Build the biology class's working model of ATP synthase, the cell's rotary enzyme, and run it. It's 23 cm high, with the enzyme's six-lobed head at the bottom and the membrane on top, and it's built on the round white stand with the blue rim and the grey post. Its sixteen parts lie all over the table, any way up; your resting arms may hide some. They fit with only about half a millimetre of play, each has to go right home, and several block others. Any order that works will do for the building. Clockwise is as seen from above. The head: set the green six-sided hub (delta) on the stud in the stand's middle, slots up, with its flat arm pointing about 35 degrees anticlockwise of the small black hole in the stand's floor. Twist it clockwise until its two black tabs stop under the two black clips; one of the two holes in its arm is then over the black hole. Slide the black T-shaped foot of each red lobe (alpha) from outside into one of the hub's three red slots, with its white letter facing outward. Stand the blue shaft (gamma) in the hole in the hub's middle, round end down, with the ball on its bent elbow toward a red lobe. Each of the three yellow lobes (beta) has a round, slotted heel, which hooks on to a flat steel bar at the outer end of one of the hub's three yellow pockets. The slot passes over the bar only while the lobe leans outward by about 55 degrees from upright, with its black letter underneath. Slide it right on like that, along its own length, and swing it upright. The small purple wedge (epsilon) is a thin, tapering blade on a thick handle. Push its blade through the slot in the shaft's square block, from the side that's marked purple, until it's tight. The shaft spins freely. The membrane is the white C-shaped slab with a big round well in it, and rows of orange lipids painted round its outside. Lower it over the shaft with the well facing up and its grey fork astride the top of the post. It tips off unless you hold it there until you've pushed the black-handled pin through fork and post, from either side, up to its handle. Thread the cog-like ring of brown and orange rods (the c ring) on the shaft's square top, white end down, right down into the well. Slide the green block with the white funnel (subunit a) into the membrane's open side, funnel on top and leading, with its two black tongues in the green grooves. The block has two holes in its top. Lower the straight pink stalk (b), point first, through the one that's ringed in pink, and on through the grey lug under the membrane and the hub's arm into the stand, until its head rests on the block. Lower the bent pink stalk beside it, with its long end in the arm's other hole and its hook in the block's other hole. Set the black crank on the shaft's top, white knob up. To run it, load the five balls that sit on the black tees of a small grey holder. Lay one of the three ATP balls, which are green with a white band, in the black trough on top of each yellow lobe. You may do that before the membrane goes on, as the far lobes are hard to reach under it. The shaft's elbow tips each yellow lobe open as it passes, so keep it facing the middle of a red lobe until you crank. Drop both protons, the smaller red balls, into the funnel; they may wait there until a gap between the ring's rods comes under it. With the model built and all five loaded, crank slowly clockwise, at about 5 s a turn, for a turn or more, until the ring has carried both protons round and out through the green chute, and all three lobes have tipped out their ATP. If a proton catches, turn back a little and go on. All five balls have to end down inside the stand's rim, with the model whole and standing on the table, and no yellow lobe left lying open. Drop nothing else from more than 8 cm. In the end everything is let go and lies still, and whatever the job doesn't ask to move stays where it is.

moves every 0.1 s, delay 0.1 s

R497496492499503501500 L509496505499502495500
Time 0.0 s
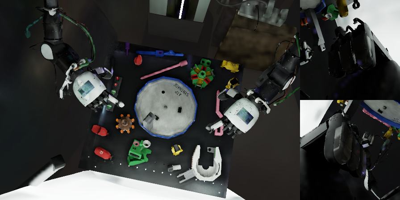C575 R471768327574566514462523589095 L555768310420552530461493408095

R494493484497506503500 L517492511499504489500
R487489470496513505500 L529485515497505483500
R482486460496518507500 L537480516496506479500
R473485453498524509500 L536480514496504481500
R467485451501527511500 L532482509495502485500
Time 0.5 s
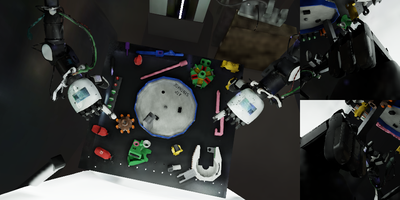C575 R463765313567574495480524595095 L566764318441572537449503414095

R466486459508528511500 L525485507496502489500
R469486467512527510500 L520488507496503490500
R479493489522521510500 L516489505496503491500
R487500509531517508500 L514490506496502492500
R509497532538507501500 L514490505496503492500
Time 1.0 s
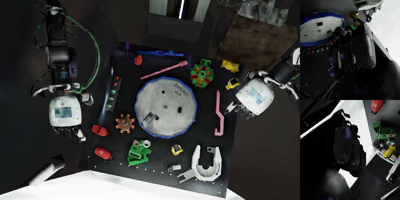C575 R448761302546588490513504599095 L574760322455581538446509416095

R519492543540497502500 L515490507497503492500
R528482549538489499500 L517489507497504490500
R532477551536483498500 L518489508497504490500
R527481538527485498500 L516489507496503491500
R520487526519488499500 L514491507498501493500
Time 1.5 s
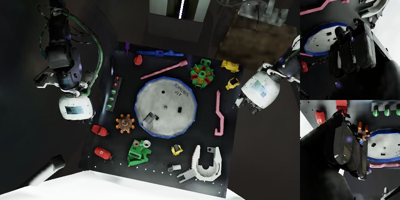C575 R455757323540579546504448585095 L583757326472589536444516419095

R511494512509493499500 L507494505499501496500
R506497504504498499500 L502497502
L499499501
hold
hold
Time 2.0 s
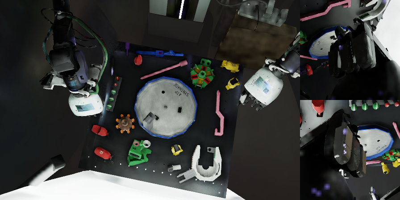C575 R460754328536572559497437578095 L586755327478591536444518419095

hold
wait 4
L494503503500503502460
L488507506501507503460
L482514510503510503460
L480518511504512504468
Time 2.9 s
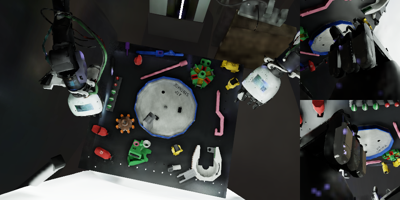C575 R459754328536572559497437578095 L583756329476590537438515423062

L473522514505514505480
L472525515506515505491
L462530520508520508500
L453535525509525510500
L448538528510527511500
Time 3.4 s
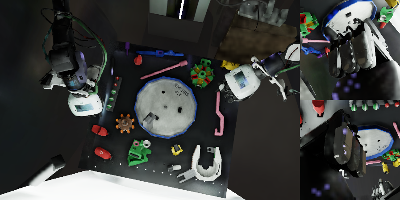C575 R459754328536572559497437578095 L567767336479585549415508448037

L447539529510528511500
L456532524508523509500
L464525519506518507500
L479514511504510504500
L490507505502504501500
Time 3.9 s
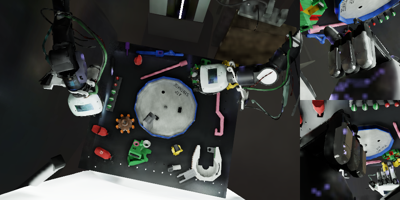C575 R459754328536572559497437578095 L550778345486577562402500478037

L498503502
hold
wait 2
L499506504
L499510507
L499509507
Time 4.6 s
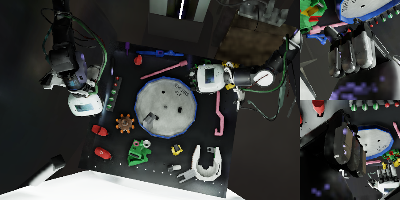C575 R459754328536572559497437578095 L549781345487577562402500479037

L499508508
L498507507
L499508507501500500500
L498506506
L498506506
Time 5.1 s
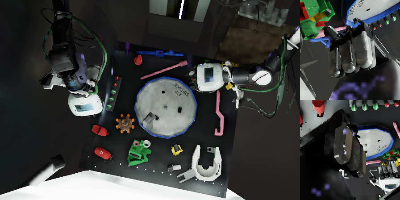C575 R459754328536572559497437578095 L549784348487577562402500479037

L498506506
L498506506
L498504505
L499502503501500500486
L499502503501500500486
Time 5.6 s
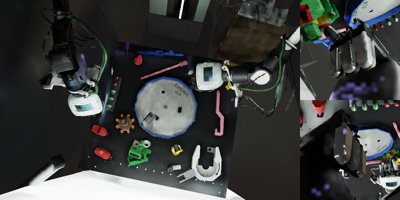C575 R459754328536572559497437578095 L549786349486577563402500479035

L499501502501500500490
hold
hold
hold
hold
L500500500500500500477
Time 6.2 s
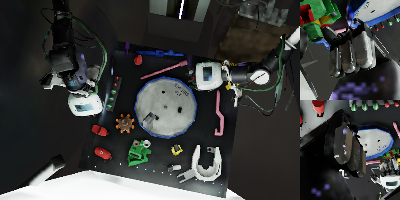C575 R459754328536572559497437578095 L549786350487576563402500479024

L500500500500500500477
L500500500500500500482
L500500500500500500482
L500500500500500500482
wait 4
L500490500
L500480500
L500473499
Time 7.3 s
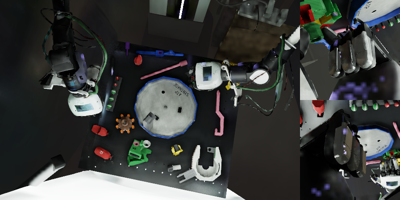C575 R459754328536572559497437578095 L549785351488576564402502480021

L500470496
L501480496
L501490497
L501497499
L500498499
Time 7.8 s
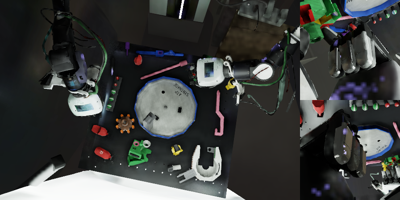C575 R459754328536572559497437578095 L548777350488576564402501480021

L500498499
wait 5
R506504501499506500500 L492491499505494504490
R511507502499512500500 L485482498509488509490
R521513505499518500500 L477466491513480516490
R528517507499524499500 L474456486516474520490
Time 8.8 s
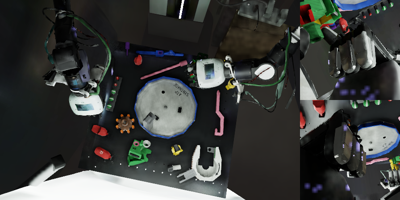C575 R463755327545572553507438578095 L544771349472568568406494468021

R530520509498525500500 L475451476513472523490
R531520509498525501500 L477453471508472523490
R531521510498525501500 L480464466494475518490
R533521511499525501500 L481475465482478512490
R533521512499525500500 L484487468476481503490
